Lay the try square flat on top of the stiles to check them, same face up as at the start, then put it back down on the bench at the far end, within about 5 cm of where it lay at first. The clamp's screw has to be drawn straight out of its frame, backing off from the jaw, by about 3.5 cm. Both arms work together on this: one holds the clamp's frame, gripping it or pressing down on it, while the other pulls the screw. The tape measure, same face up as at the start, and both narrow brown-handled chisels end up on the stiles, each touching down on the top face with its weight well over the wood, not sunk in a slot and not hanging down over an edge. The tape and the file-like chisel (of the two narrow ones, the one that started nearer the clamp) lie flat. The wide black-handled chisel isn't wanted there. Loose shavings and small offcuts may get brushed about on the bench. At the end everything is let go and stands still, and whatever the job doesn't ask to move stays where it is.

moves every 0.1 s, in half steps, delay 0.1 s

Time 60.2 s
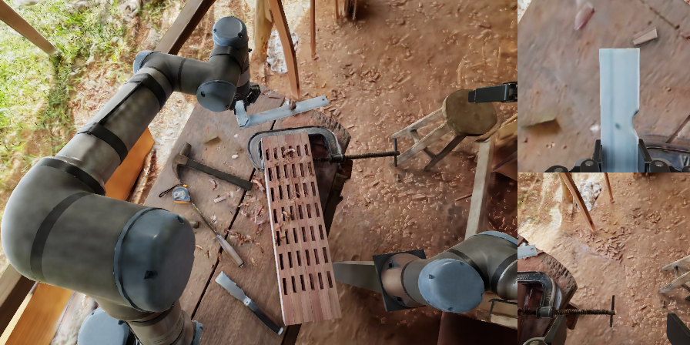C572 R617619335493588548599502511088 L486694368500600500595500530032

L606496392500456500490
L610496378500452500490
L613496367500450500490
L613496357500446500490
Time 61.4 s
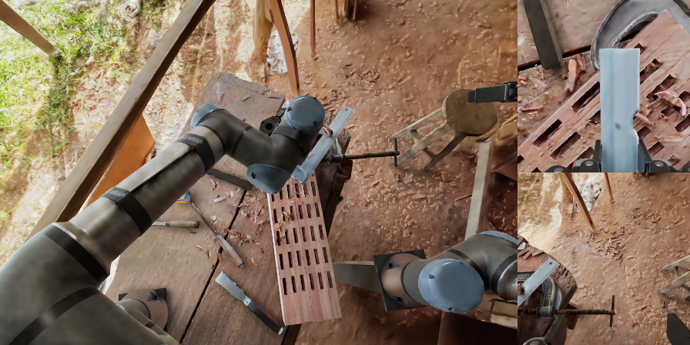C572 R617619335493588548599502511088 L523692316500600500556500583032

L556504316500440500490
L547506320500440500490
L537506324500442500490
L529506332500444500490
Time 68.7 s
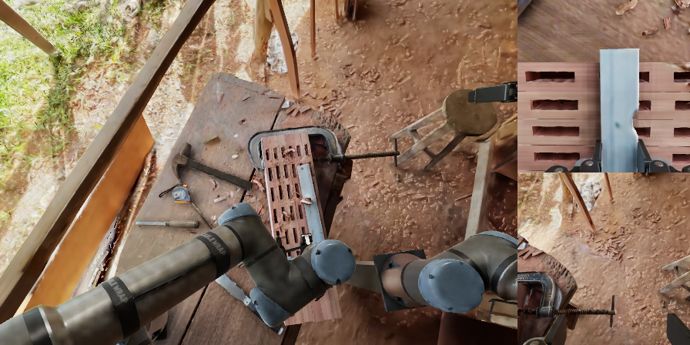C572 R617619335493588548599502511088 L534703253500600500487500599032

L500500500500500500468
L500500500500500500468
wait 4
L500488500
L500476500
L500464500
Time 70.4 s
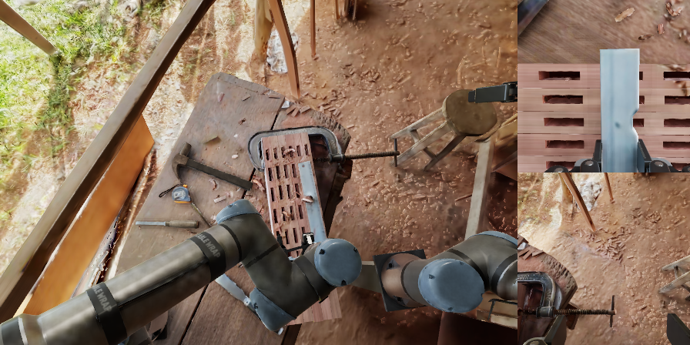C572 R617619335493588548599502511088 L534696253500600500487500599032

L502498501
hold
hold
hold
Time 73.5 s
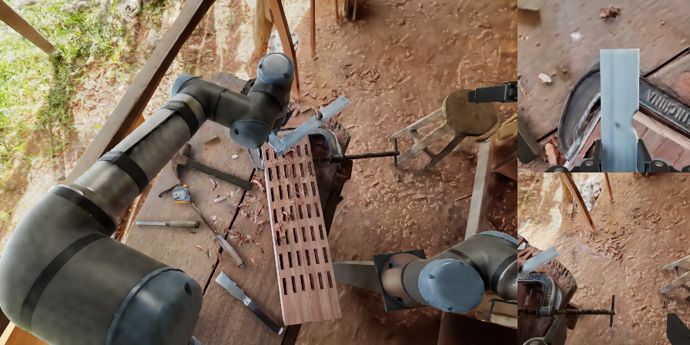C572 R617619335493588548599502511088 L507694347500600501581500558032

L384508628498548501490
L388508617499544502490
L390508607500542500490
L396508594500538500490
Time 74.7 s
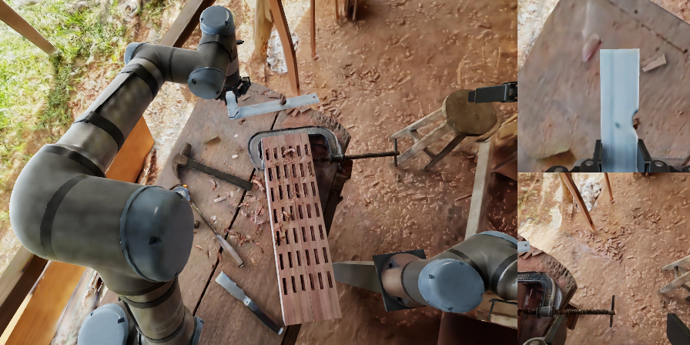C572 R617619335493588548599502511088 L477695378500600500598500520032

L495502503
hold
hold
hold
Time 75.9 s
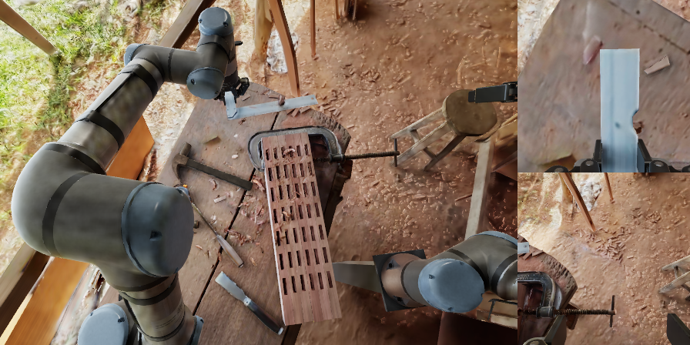C572 R617619335493588548599502511088 L476698379500600500598500519032

L500544500
L500544500
L501544498
L501546498
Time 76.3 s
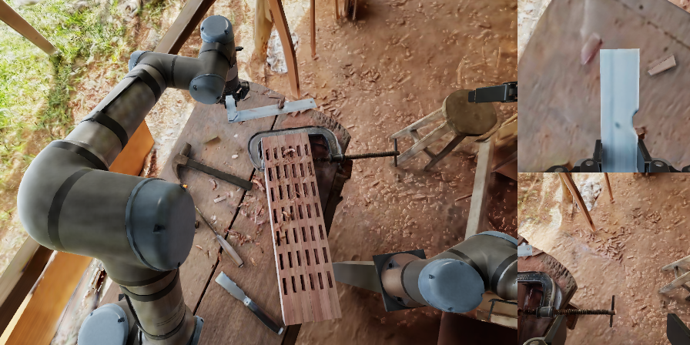C572 R617619335493588548599502511088 L476703379500600500598500519032

L501548498
L501546498
L501544498
L501540498
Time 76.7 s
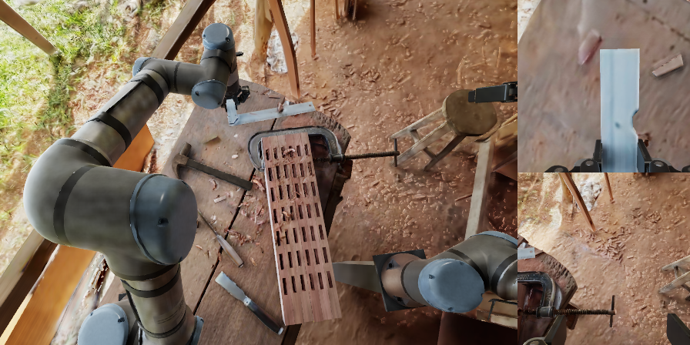C572 R617619335493588548599502511088 L476709379500600500598500519032

L501534498
L500532500
L500528500
L500526500
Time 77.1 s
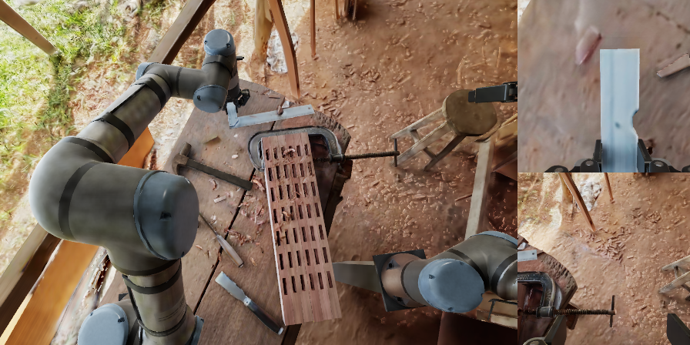C572 R617619335493588548599502511088 L476713379500600500598500519032

L501524498
L501522498
L501522498
L501520498
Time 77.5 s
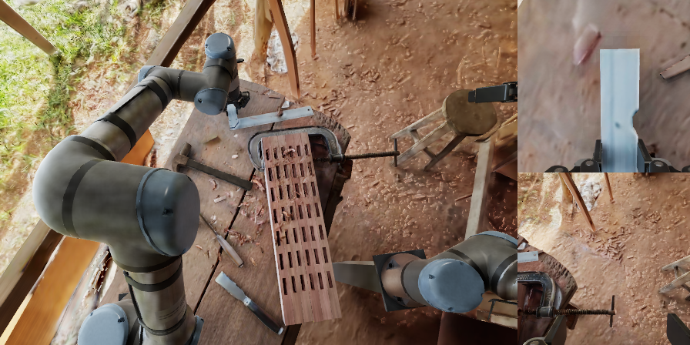C572 R617619335493588548599502511088 L476716379500600500598500519032

L501518498
L501516498
L501514498
L501514498
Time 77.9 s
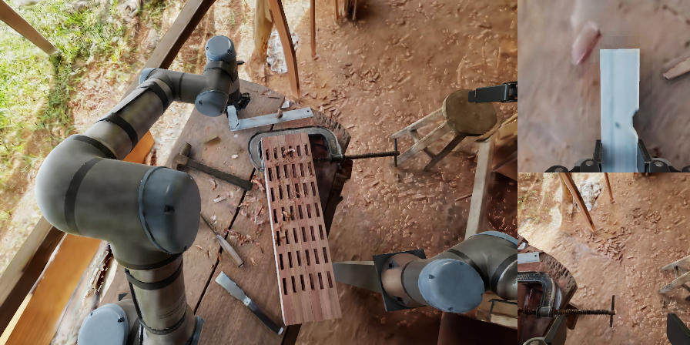C572 R617619335493588548599502511088 L476718379500600500598500519032

L501512498
L500512500
L500510500
L500510500
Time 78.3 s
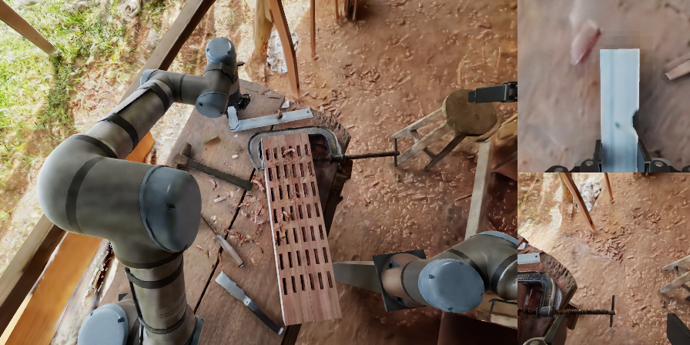C572 R617619335493588548599502511088 L476719379500600500598500519032

L501510498
L501510498
L501510498
L501510498
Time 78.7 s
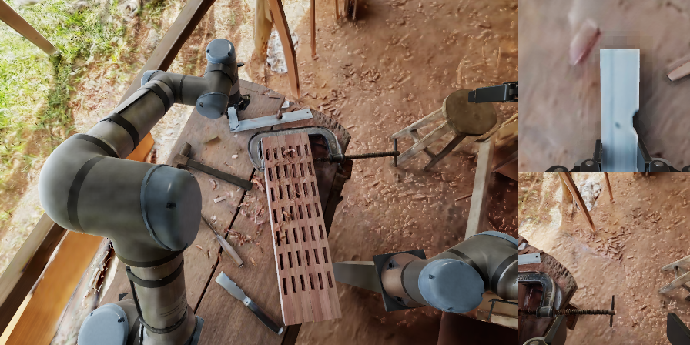C572 R617619335493588548599502511088 L476720379500600500598500519032

L501510498
L501510498
L501508498
L501506498
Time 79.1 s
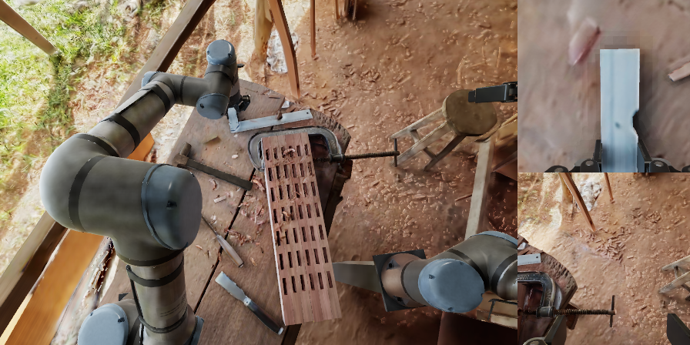C572 R617619335493588548599502511088 L476721379500600500598500519032

L501504498
hold
hold
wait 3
L500500500500500500527
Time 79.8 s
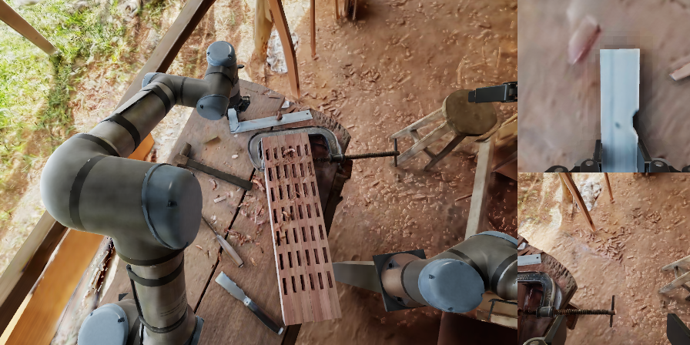C572 R617619335493588548599502511088 L476722379500600500598500519032

L500500500500500500527
L500498500500500500527
L499498502500500500527
L500486500500500500526
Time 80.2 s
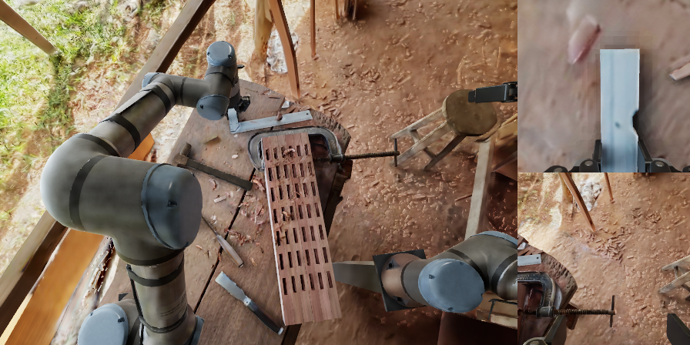C572 R617619335493588548599502511088 L476722379500600500598500519041

L500474500500500500510
L499462502
L501462502
L501458502
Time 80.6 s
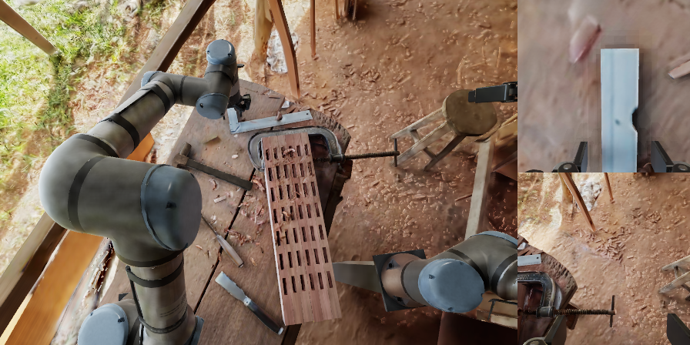C572 R617619335493588548599502511088 L476720378500600499598500519059

L501456502
L499452502
L499456502
L499466502
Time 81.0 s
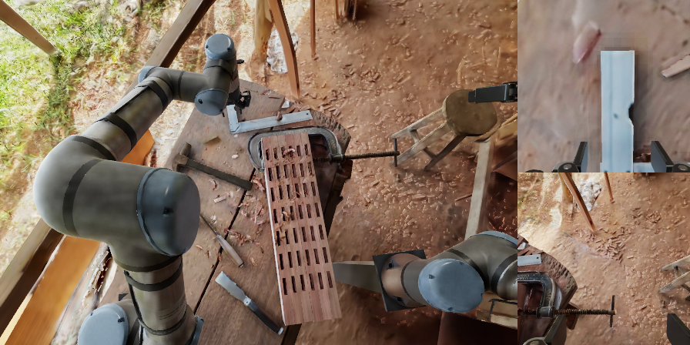C572 R617619335493588548599502511088 L476715378500600499598500519059

L499476502
L499484502
L499490502
L499494502
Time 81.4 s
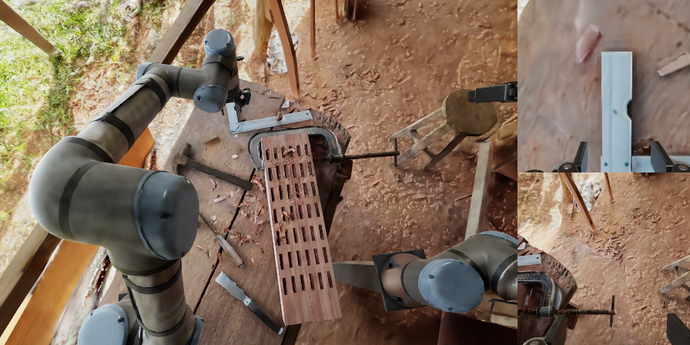C572 R617619335493588548599502511088 L476712378500600499598500519059

hold
hold
hold
hold
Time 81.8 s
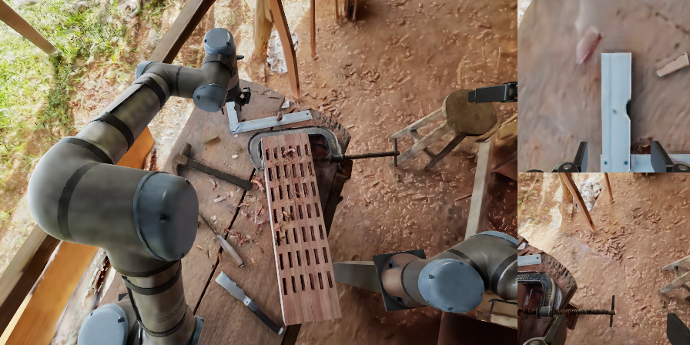C572 R617619335493588548599502511088 L476711379500600500598500519059

hold
L525496500
L590482497500502500500
L686460486500506500500
L791440459499510502500
L756448460499510502500
L695462462499508502500
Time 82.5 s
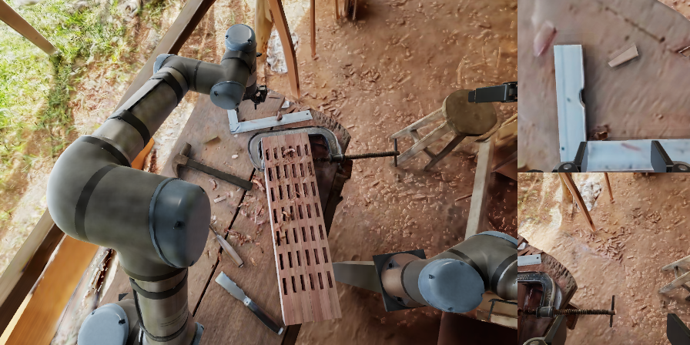C572 R617619335493588548599502511088 L494707378500600500598500517059

L736450433500508500500
L790438392500510500500
L750446402500510500500
L692460419498508499500
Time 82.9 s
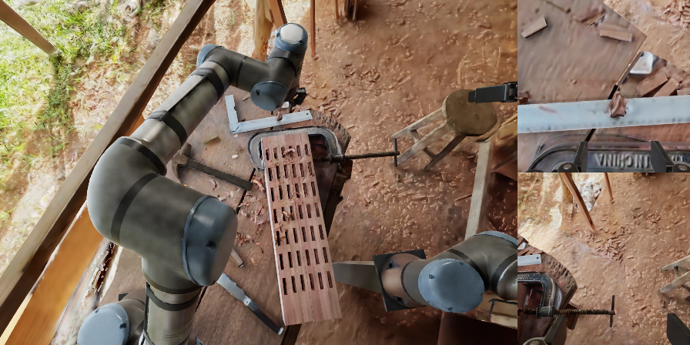C572 R617619335493588548599502511088 L523700371500600501599500514059

L705456394498508499500
L710452377498508499500
L672462393500506500500
L647468401
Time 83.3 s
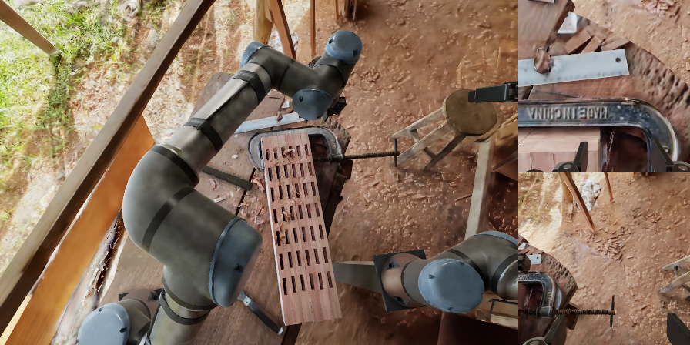C572 R617619335493588548599502511088 L549694359500600500599500510059

L593480432
L557490457
L532496475
L516502488
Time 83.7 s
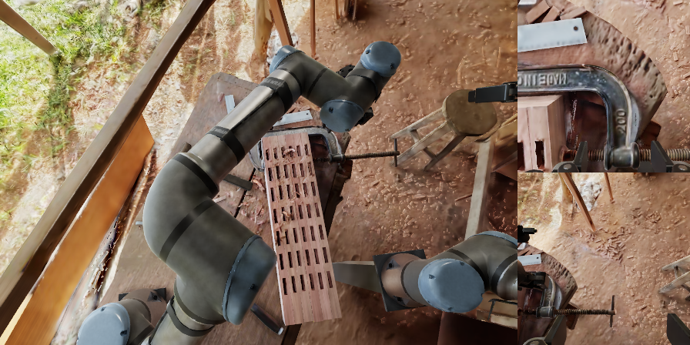C572 R617619335493588548599502511088 L562691350500600501600499509059

L506504493
L503504497
L501504498
hold
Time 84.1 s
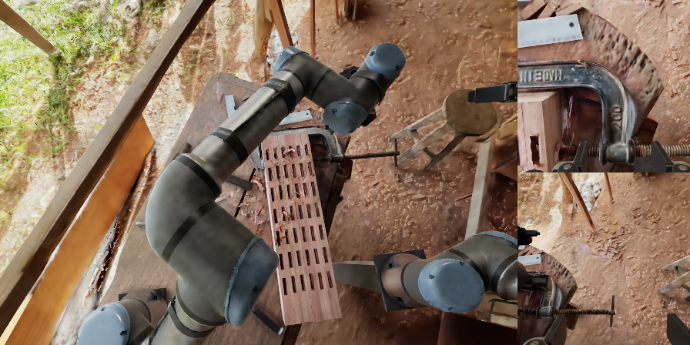C572 R617619335493588548599502511088 L564691349500600501600500509059

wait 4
R499504502
R496512505497506503500
R492526512494514507500
R486546521489524511500
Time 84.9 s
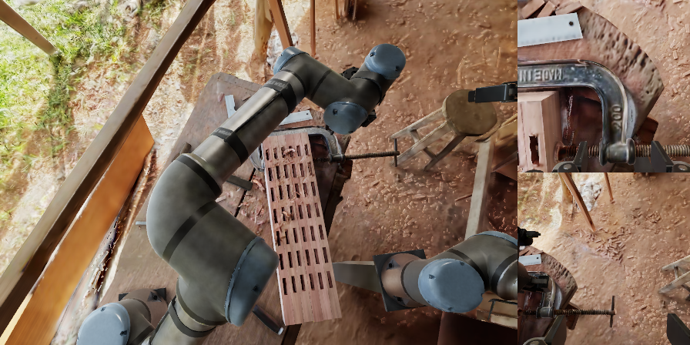C572 R617620335493588548599502510088 L564691349500600500600500509059

R482564528486534515500
R478584535483542518500
R474602541478552521500
R472620542475560522500
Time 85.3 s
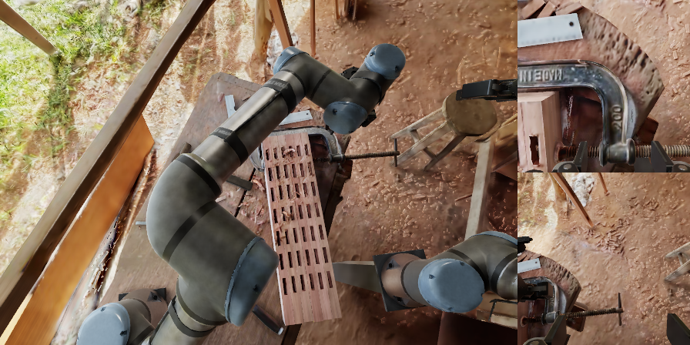C572 R615627338494590544600508497088 L564691349500600500600500509059

R472636542473568524500
R473648538470574525500
R474660534470580525500
R478666527468586525500
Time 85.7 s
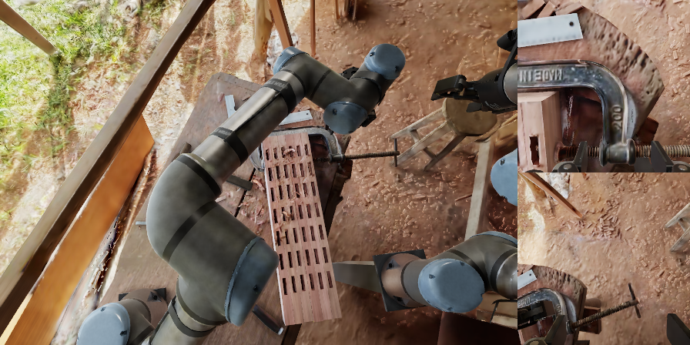C572 R612642343495594535594516470088 L564691349500600500600500509059

R480672519469588523500
R484674512468590520500
R487674503469592516500
R491672495469590514500
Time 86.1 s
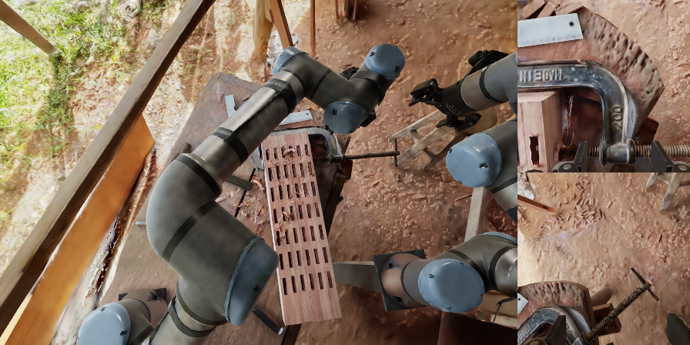C572 R609662346497597524575518437088 L564691349500600500600500509059

R493666488470588511500
R496656482471584509500
R500644477474580505500
R503630474476574504500
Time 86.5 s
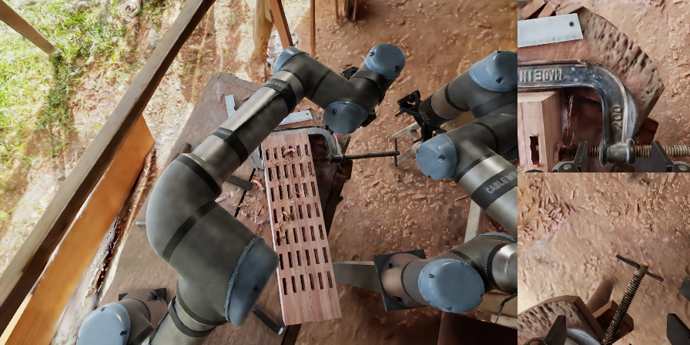C572 R608682345498599512546512412088 L564691349500600500600500509059

R503616472479566501500
R503598474484556500500
R504578476485544500500
R503556482490532499500
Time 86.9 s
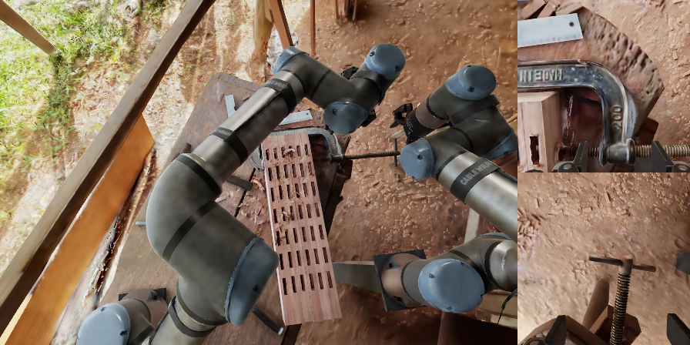C572 R608696342500600504519504402088 L564691349500600500600500509059

R503536488494520500500
R502522492496512501500
R501512496498506499500
R501506498
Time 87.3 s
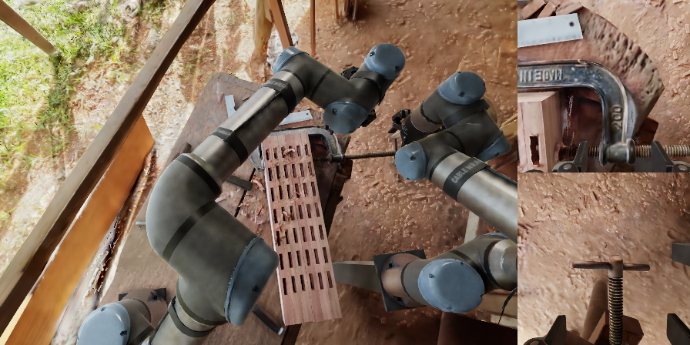C572 R609701341500600500509500400088 L564691349500600500600500509059

hold
hold
hold
R500508500500500500461 L501512498
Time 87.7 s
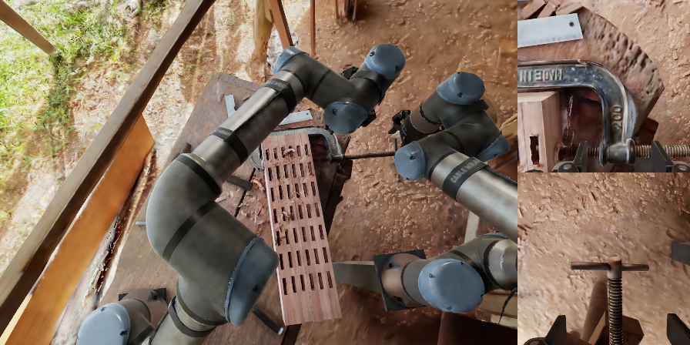C572 R609702340500600500508500400088 L564691349500600500600500509059

R500514500500500500461 L501524498
R501518498500500500461 L501536498
R501522498 L501544498
R501524498500500500470 L501550496
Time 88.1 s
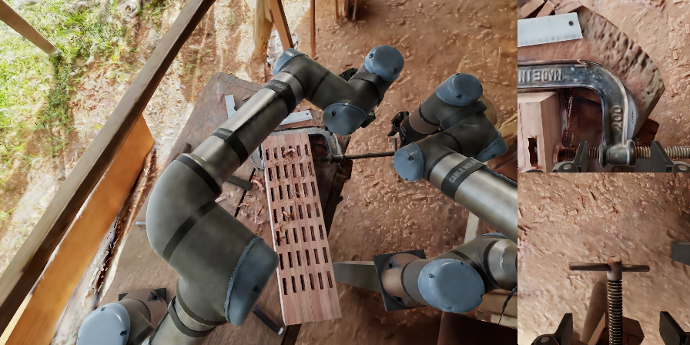C572 R609703340500600500508500400070 L564693349500600501600500509059

R501524498500500500487 L501552496
R500524500 L501554496
R500526500 L501554496
R502526501 L501556496
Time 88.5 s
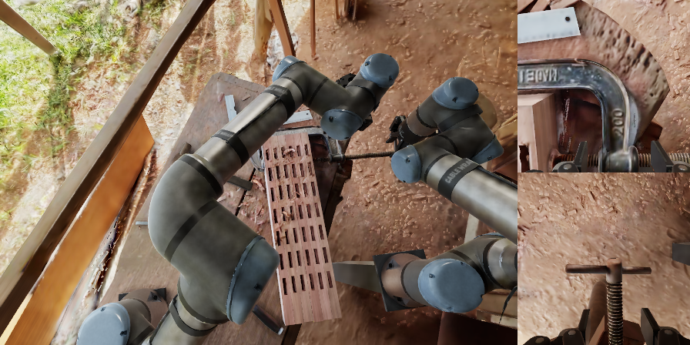C572 R609706340500600500508500400048 L564698349500600501600500509059

R502526501 L501556496
R502526499 L501554496
R502526499 L501552496
R502524499 L501548496
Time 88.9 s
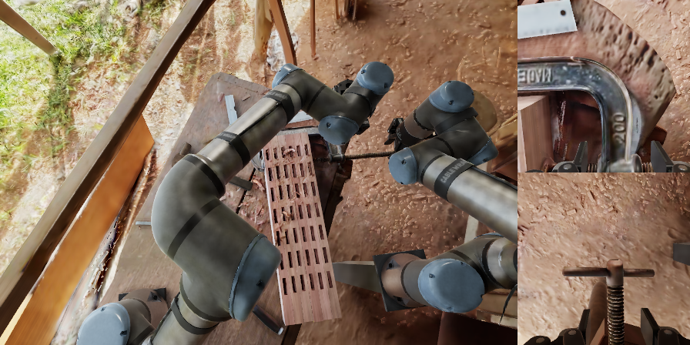C572 R609709340500600500508500400048 L564704348500600501600500509059

R502520501 L501542496
R502518501 L501538496
R502516501 L501536496
R500514500 L501534498
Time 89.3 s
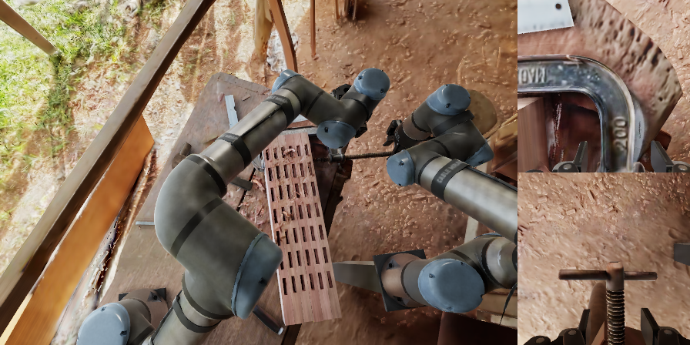C572 R609712340500600500508500400048 L564708348500600501600500509059

R500512500 L501532498
R500512500 L501530498
R500510500 L501528498
R502510501 L501526498
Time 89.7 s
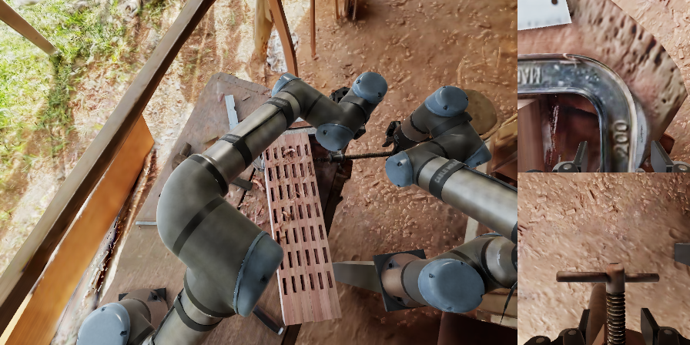C572 R609714340500600500508500400048 L564712348500600501600500509059

R502508501 L501524498
R502508501 L501522498
R500506500 L501520498
R502506499 L501518498
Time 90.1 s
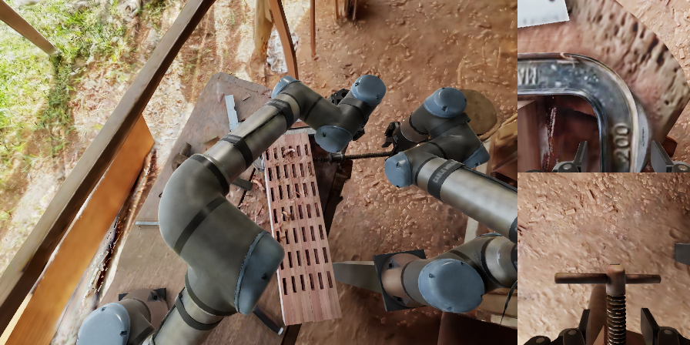C572 R609715340500600500508500400048 L564714348500600501600500509059

R501506498 L501516498
R500504500 L501516498
R500504500 L501516498
R500504500 L501516496
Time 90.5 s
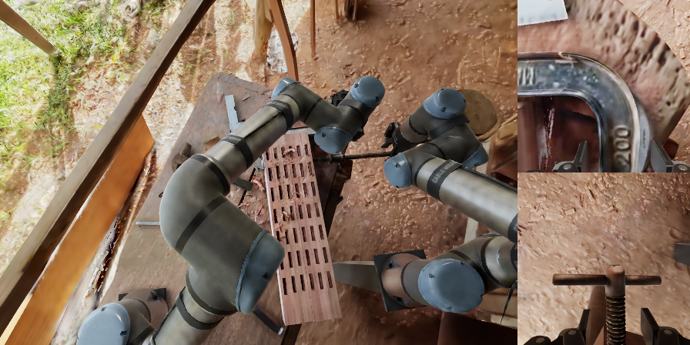C572 R609715340500600500508500400048 L564715348500600501600500509059

R502504501 L499516496
R502504501 L499514498
R502504501 L499514498
L501514498
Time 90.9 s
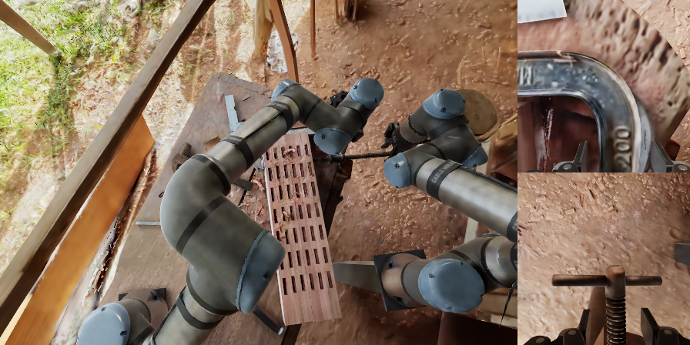C572 R609716340500600500508500400048 L564716348500600501600500509059

R500504500 L501514498
L501516498
R500504500 L501514498
L501512498
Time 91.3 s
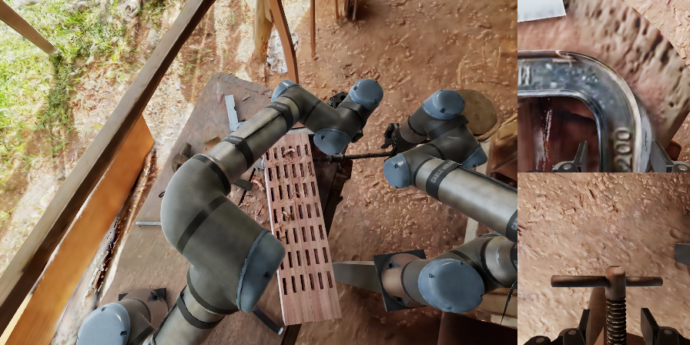C572 R609717340500600500508500400048 L564717348500600501600500509059

L501510498
L501508498
L501508498
L501506498
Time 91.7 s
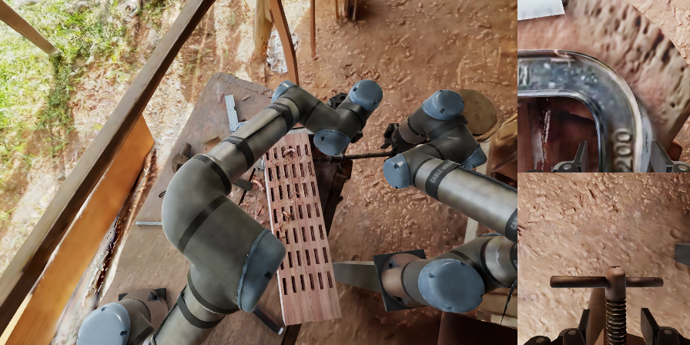C572 R609717340500600500508500400048 L564718348500600501600500509059

hold
hold
hold
hold
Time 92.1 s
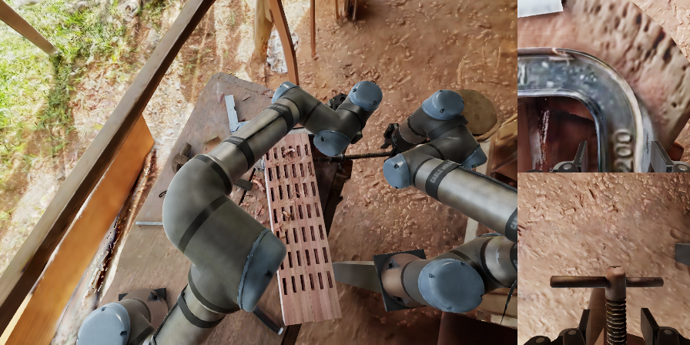C572 R609717340500600500508500400048 L564719347500600500600500509059

hold
R500500500500500500460 L499498502500500500460
R500500500500500500460 L499498502500500500460
R500500500500500500460 L499498502500500500460
hold
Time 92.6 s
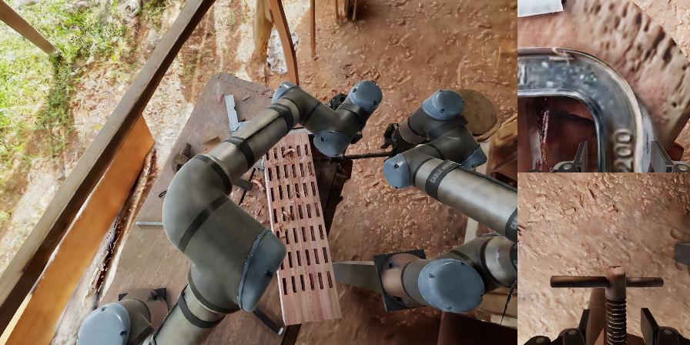C572 R609717340500600500508500400043 L564719347500600500600500509054

R500500500500500500462 L499498502500500500460
R500500500500500500478 L500498500500500500465
R500500500500500500481 L502498501500500500466
R500500500500500500481 L502498501500500500466
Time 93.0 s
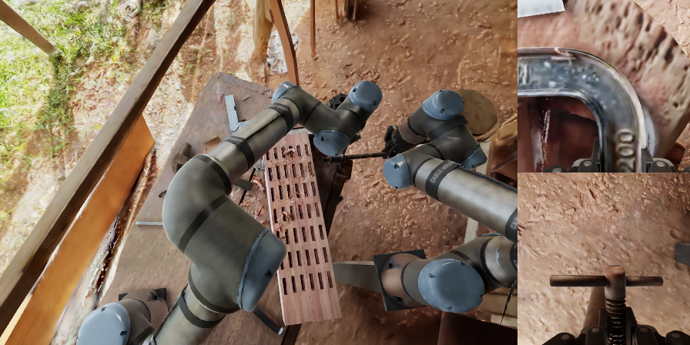C572 R609717340500600500508500400019 L564719347500600500600500509034

R500500500500500500481
hold
hold
hold
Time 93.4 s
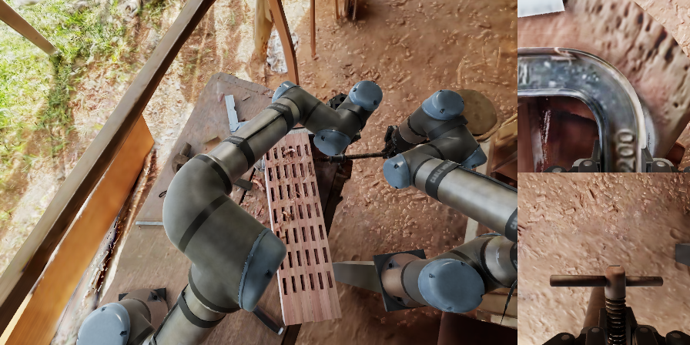C572 R609717340500600500508500400019 L564719347500600500600500509034

hold
R508500500
R514500502
R518500501
R522500502
R522500502
R522500502
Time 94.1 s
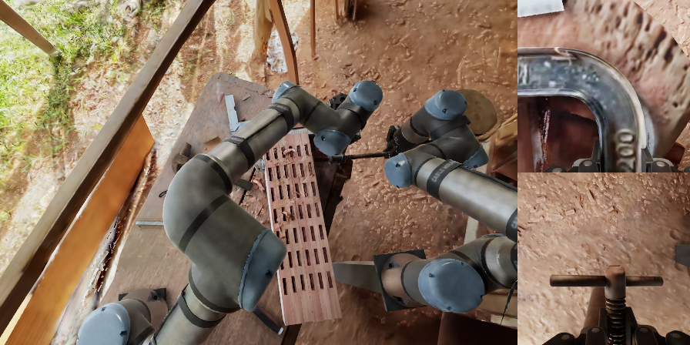C572 R611717340500600500508500400019 L564719347500600500600500509034

R520500501
R520500503
R518500503
R516500502
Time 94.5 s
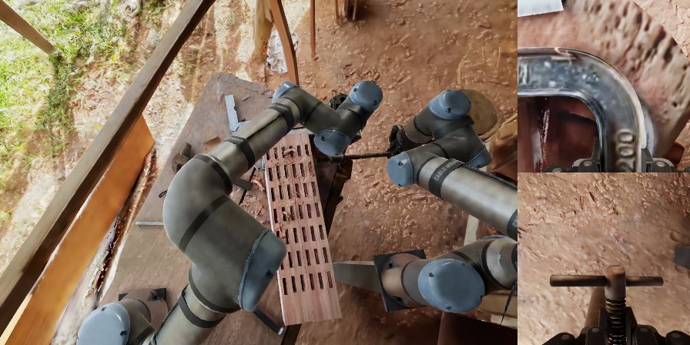C572 R613717340500600500508500400019 L564719347500600500600500509034

R516500502
R514500502
R512500501
R510500501
